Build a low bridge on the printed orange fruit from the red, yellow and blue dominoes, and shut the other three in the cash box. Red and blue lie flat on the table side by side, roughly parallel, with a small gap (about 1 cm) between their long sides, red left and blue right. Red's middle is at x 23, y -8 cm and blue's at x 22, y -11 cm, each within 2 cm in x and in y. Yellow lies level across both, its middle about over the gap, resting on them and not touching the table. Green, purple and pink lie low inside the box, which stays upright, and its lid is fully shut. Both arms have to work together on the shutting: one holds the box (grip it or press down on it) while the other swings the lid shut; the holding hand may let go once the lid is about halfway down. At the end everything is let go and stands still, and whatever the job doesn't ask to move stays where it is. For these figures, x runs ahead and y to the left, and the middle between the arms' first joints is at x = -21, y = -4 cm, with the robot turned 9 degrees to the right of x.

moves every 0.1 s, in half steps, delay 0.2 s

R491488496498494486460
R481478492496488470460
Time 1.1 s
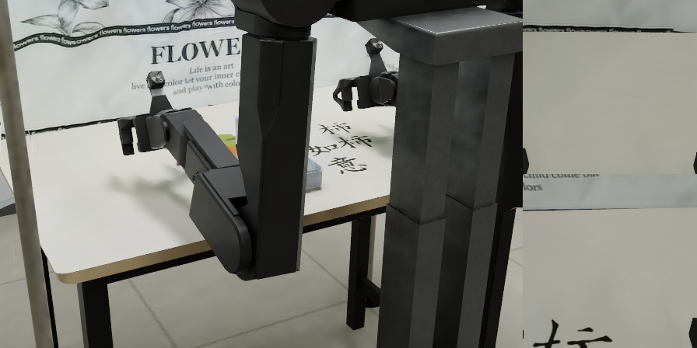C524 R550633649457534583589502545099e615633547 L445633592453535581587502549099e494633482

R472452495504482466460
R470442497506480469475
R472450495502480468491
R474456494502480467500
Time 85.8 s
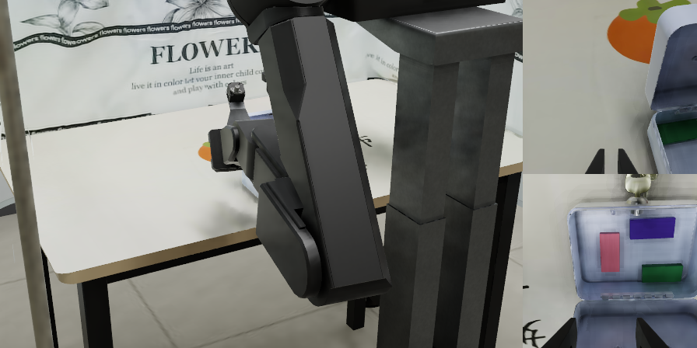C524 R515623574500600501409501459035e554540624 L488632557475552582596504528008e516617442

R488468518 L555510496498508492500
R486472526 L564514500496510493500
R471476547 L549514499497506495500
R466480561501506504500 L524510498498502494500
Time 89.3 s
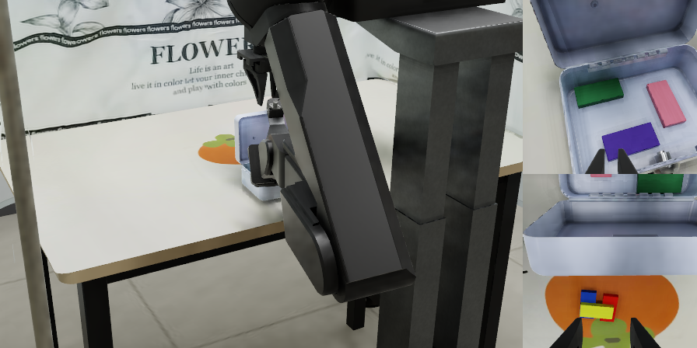C524 R503621595499600500410499456028e554529623 L505640557485556581598500518008e521615440

R500518500 L496510501
R503522495 L496510501
R504524493 L494512502
R504524491 L494514502
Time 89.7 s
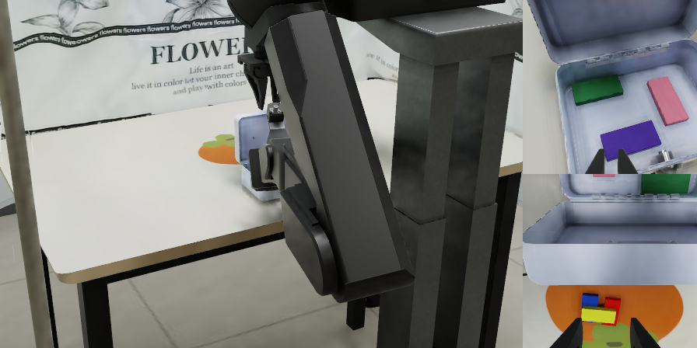C524 R503623595499600501410500456028e553530623 L505642557486556582598500518008e521615441

R502518493 L496512499
R501512496 L496512499
R501510498 L495512497
R499508498 L495512497
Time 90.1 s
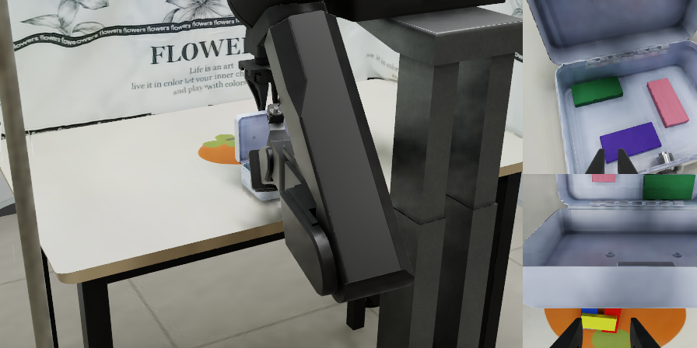C524 R504625595499600501410500456028e553532623 L505642558485555582598500518008e521615441

R501508498 L495512497
R499508498 L495512497
R499508498 L495512497
R500504500 L495512497
L495510497
L497512497
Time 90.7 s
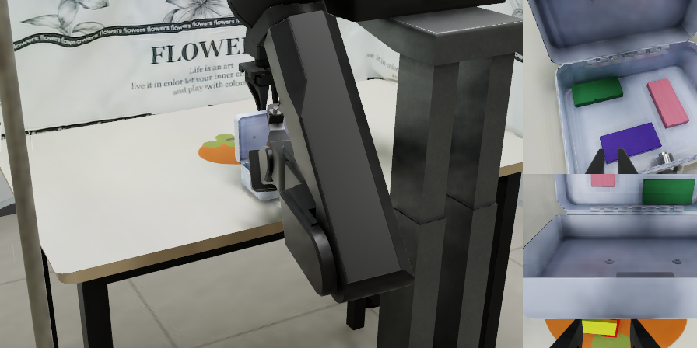C524 R504626594500600500410500457028e553533623 L505642558486554583598499518008e521615441

L497510495
L497512495
R505494488 L497512495
R510486477 L497514497
R521480453 L497514495
R524476442 L497514495
R526482440496494501500 L497514495
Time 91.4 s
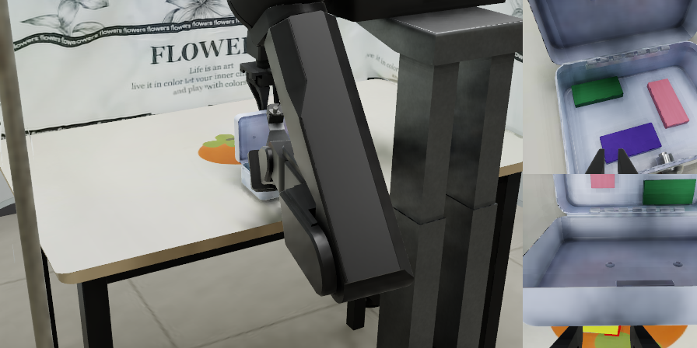C524 R505626593499600502409500458028e553533623 L505642558485554583598499518008e521615441

R525486444498494501500 L497514495
R524490450 L497514495
R524496457499494498500 L497514495
R523500463 L497514495
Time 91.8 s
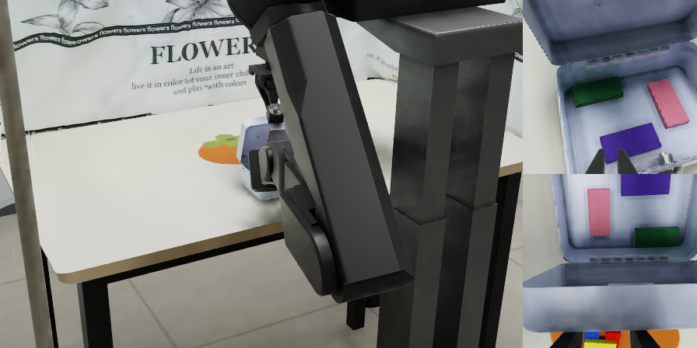C524 R508624583499600501409499459028e552532623 L505642558485554583598499518008e521615441

R521502468e496512499 L497514495
R518504475e501516502 L497514495
R515506471495498497500 L497514495
R512500474 L497498495
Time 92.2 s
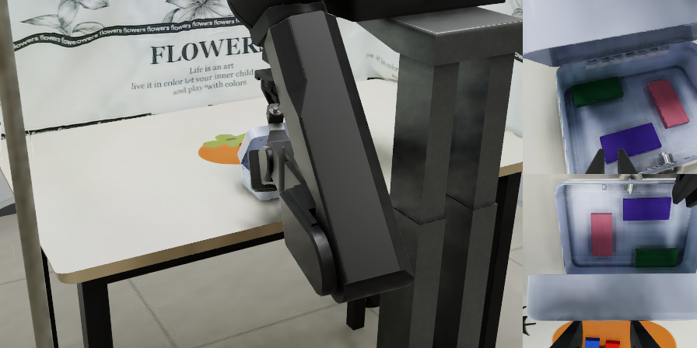C524 R512625578498600503410500457028e550533621 L505642558485554583598499518008e521615441

R509498481 L497484495
R512502482e503514503 L499470482
R514504482e505520505 L501456473
R514508474494500500500 L505454449
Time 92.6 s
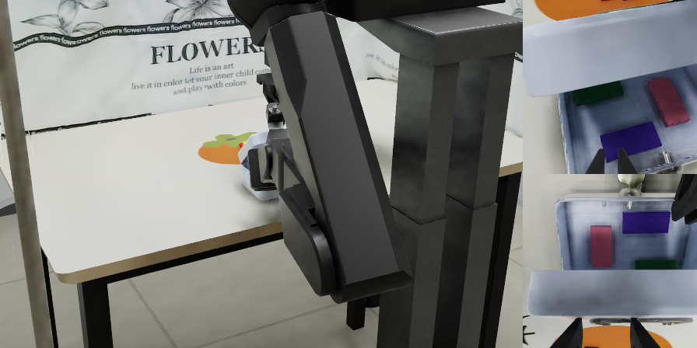C524 R512626575498600502410499457028e549534621 L505642558486556581598500517008e520615441

R512506474 L506450436
R513504478 L505458441
R518512475 L504460451
R519522470 L501458456
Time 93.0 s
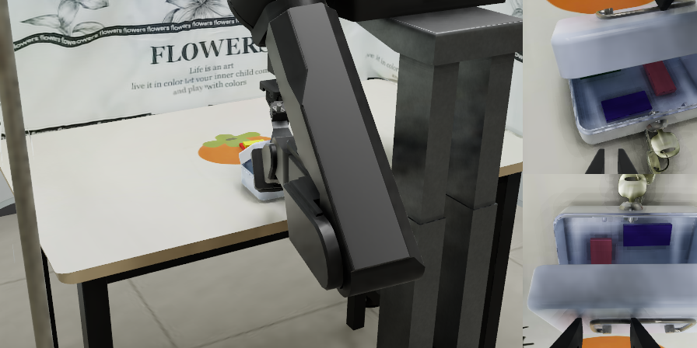C524 R513628573498600502410499457028e549539621 L507638547486558580598499517008e521607432

R522530467497496495500e498550499 L499464471
R521530470497496495500e500554500 L499474488
R513524472493500498500 L493474506
R503514487 L492474508507500502500
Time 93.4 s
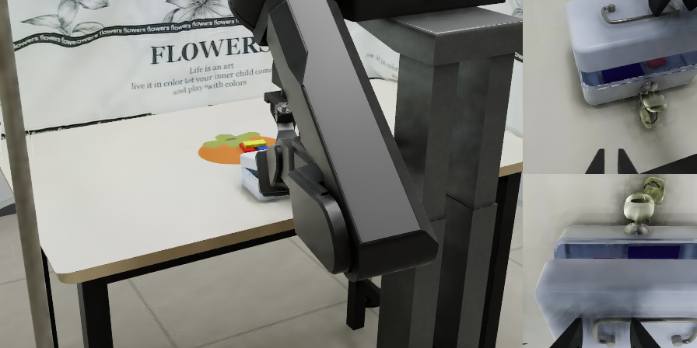C524 R516634569499600503410500456028e548544621 L509636539486559580598499517008e522597424

R503508495 L492474508505500503500
R503504495 L492474508505500503500
R496484509e515502509 L494480508505500503500
R489468521e520486511 L497492503
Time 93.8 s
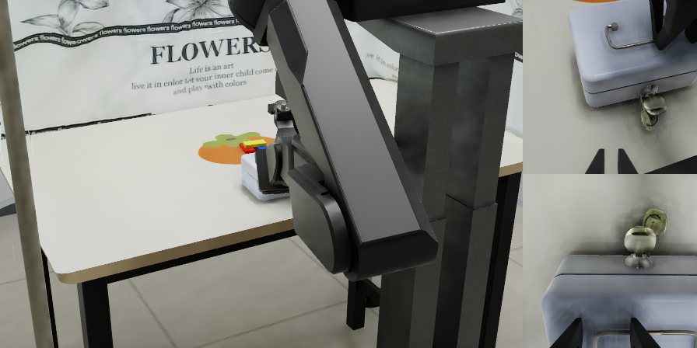C524 R517637566499600500410500456028e549550621 L508634539486558580598499518008e522597424

R477450531497504503500
R481446544501506502500
R480446549503508503500
R485456537501506502500
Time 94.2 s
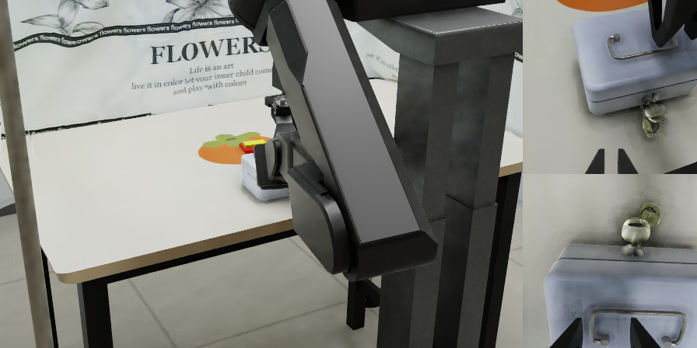C524 R516632568500600500412500453028e550548622 L508633540486557581598500518008e522597424

R490470525
R490474525499506502500
R492474525
R491472527501506502500
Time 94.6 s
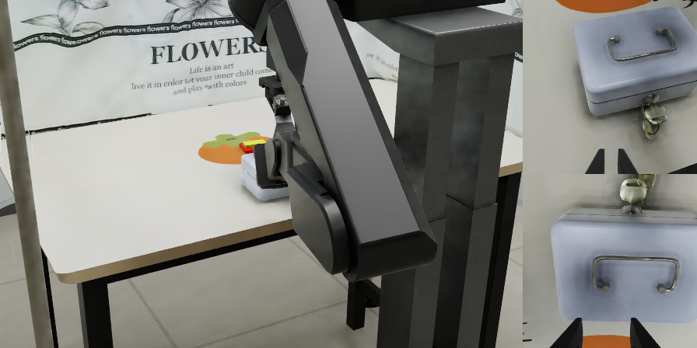C524 R513626572500600500411500454028e551542623 L508632540486557581598500518008e522597424

R490474525
R492476523
R493476522
R492476525e511466503
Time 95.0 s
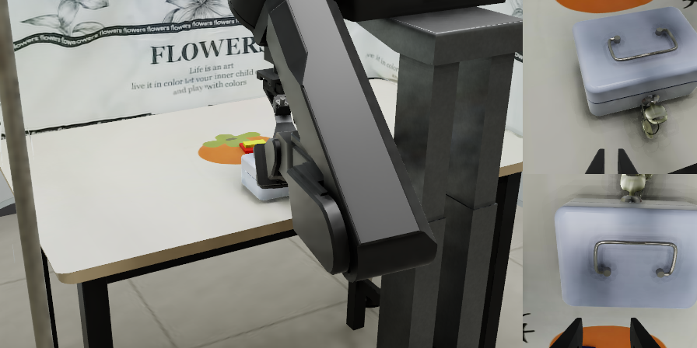C524 R513623574500600500411500454028e552540623 L508632540486557581598500518008e522597424

R492478523e509466502
R494484524505504503500
R502494514 Le489500499
R504496514 Le489500499
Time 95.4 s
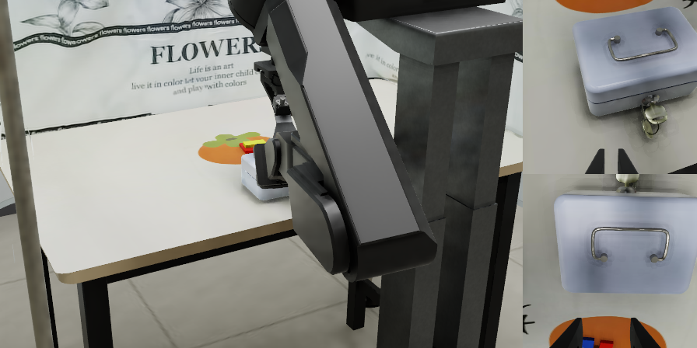C524 R511620576499600499411499455028e553536623 L508632540486557581598500518008e522597424

R504494514 L504500501
R503494512 L506500500
R503494512 L504500499
R502496508
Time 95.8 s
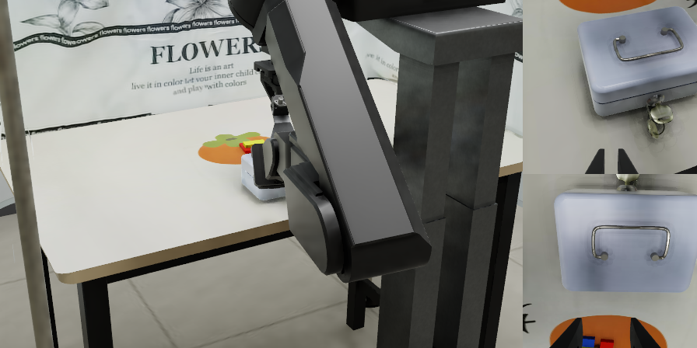C524 R511620576499600499411499455028e553536623 L507632540485557581598501518008e520598424

hold
hold
hold
hold
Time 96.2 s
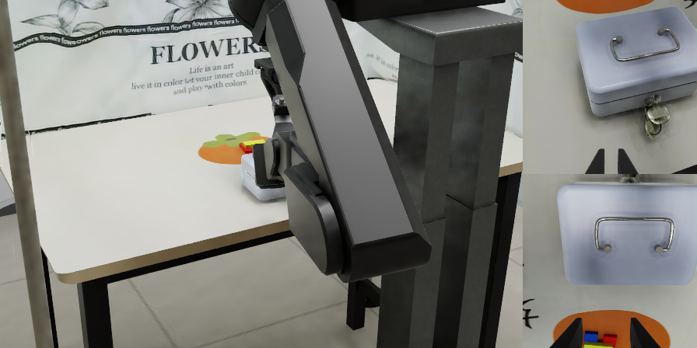C524 R511620578499600500410499456028e554535624 L507632540485557581598500518008e520598424

R494492516500500500540 L500492500500500500540
R489486528500500500540 L500486500500500500540
R478482535501502504529 L499482502502500499540
R480484518501502504509e501478498 L500488500502500499529
R481488513e497472495 L500490500500500500518
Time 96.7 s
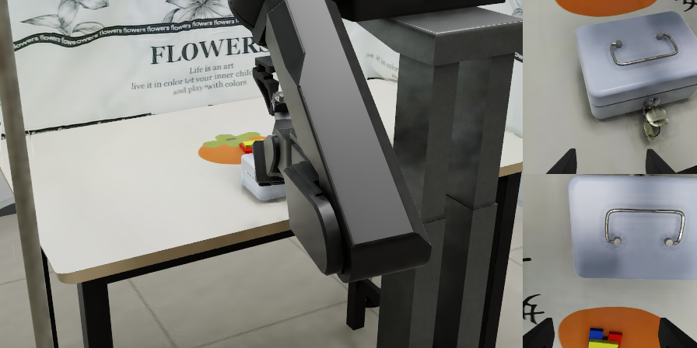C524 R512619581501600500411501455065e555534624 L507631540485556581598500518047e520598424

R489488520 L501494498500500500507
R489494513 L500492500
R486494510 L501494498
R484492510e494478493 L501492498
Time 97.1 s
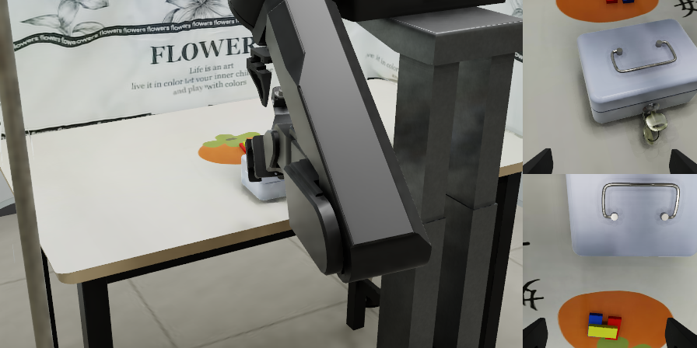C524 R510616584500600500410500456070e556531624 L507629541485556582598500518069e520598424

R484490508e494470491 L501492498
R490490517 L503494495
R493498506 L501498496
R494502500 L503500497
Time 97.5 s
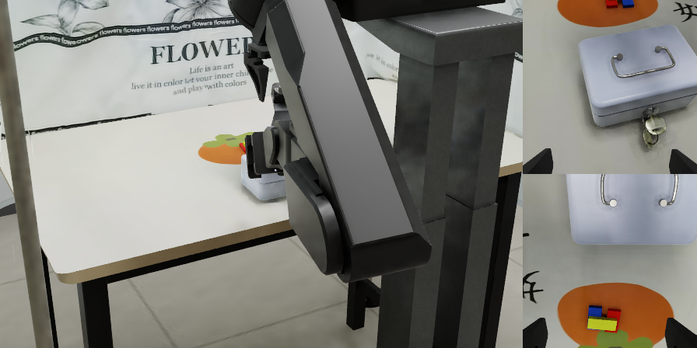C524 R508614587500600499410499457070e556527624 L507627541485555582598500518069e520598424

R493502498
R493502498
R493502496
R493502496
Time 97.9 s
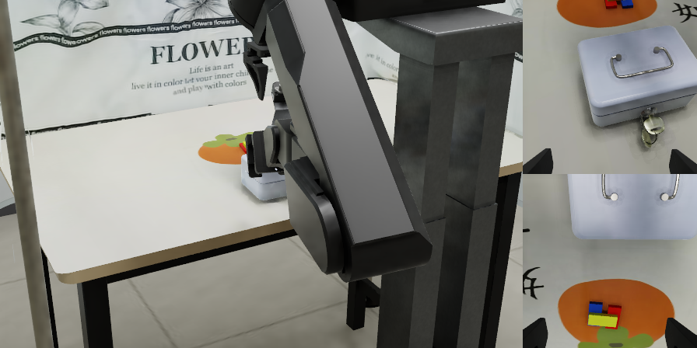C524 R508614587500600500410500457070e556527624 L507627541485555582598500518069e521597424

R495502497
R497500497
R498500494
R498500494
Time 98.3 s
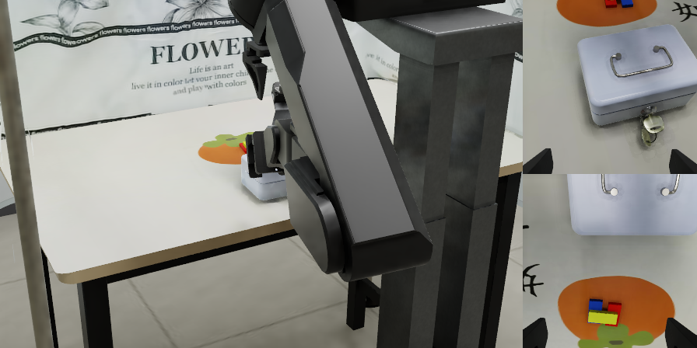C524 R508614588499600501410500457070e556527624 L507627540485556582598500518069e521597424

R499500496
R499500496
R498500494
R499500496
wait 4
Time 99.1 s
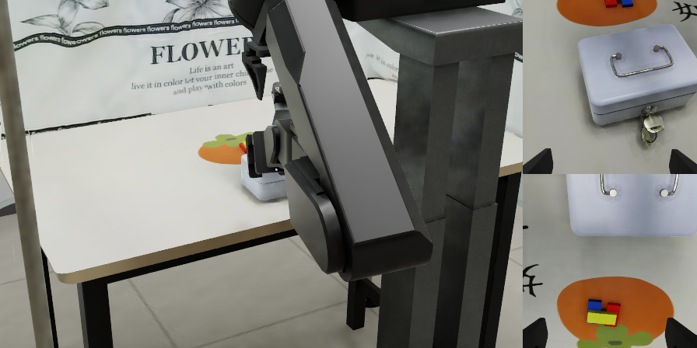C524 R508614588499600501410500456070e556527623 L507627540485556582598500518069e521597423

hold
hold
hold
hold
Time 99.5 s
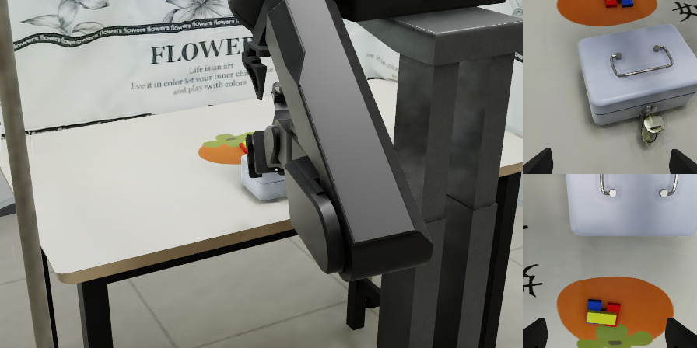C524 R508614588499600501410500456070e556527623 L507627540485556582598500518069e521597423

hold
hold
hold
hold
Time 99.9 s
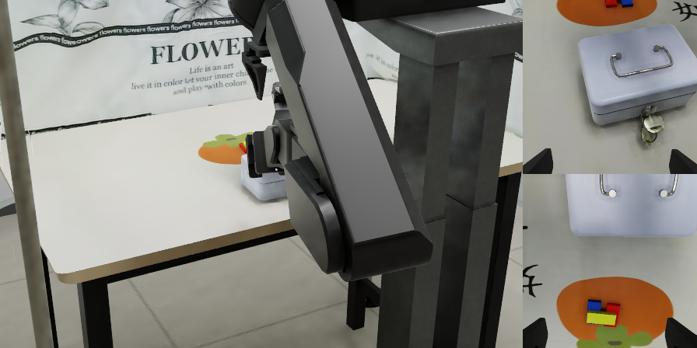C524 R508614588499600500410500456070e556527624 L507627540485556582598500518069e521597423

hold
hold
hold
hold
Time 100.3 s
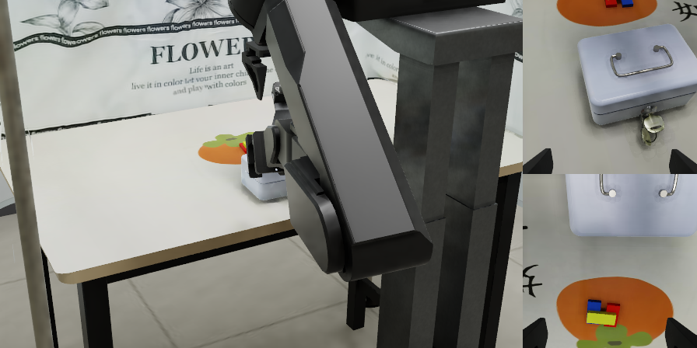C524 R508614588499600500410500456070e556527624 L507627540485556582598500518069e521597423

done
